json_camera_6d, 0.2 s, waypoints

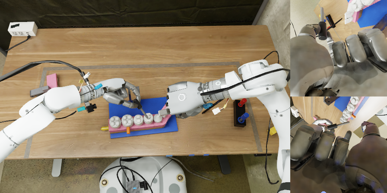R 88 55 766, -11 21 97, 97 23 6, 29, tips -64 -145 227, -60 -183 228, -31 -146 129, -10 -149 126, 9 -156 117. L -27 25 831, 73 65 22, 27 -57 78, 14, tips -47 153 215, -47 177 217, -20 149 122, 1 151 118, 20 157 110. Camera 1036, 0 -42 -91
{"right": {"position": [0.088, 0.055, 0.766], "rotation": [0.209, -0.951, 0.228, 0.972, 0.228, 0.061], "gripper": 0.029, "thumb": [-0.064, -0.145, 0.227], "index": [-0.060, -0.183, 0.228], "middle": [-0.031, -0.146, 0.129], "ring": [-0.010, -0.149, 0.126], "little": [0.009, -0.156, 0.117]}, "left": {"position": [-0.027, 0.025, 0.831], "rotation": [-0.630, 0.508, 0.588, 0.268, -0.568, 0.778], "gripper": 0.014, "thumb": [-0.047, 0.153, 0.215], "index": [-0.047, 0.177, 0.217], "middle": [-0.020, 0.149, 0.122], "ring": [0.001, 0.151, 0.118], "little": [0.020, 0.157, 0.110]}}

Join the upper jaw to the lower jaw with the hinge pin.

{"right": {"position": [0.081, 0.060, 0.765], "rotation": [0.080, -0.997, -0.004, 0.995, 0.080, 0.056], "gripper": 0.031, "thumb": [-0.063, -0.146, 0.227], "index": [-0.059, -0.182, 0.228], "middle": [-0.031, -0.146, 0.129], "ring": [-0.010, -0.149, 0.126], "little": [0.009, -0.156, 0.117]}, "left": {"position": [-0.028, 0.026, 0.833], "rotation": [-0.629, 0.512, 0.586, 0.267, -0.566, 0.780], "gripper": 0.000, "thumb": [-0.047, 0.153, 0.215], "index": [-0.047, 0.177, 0.217], "middle": [-0.020, 0.149, 0.122], "ring": [0.001, 0.151, 0.118], "little": [0.020, 0.157, 0.110]}}
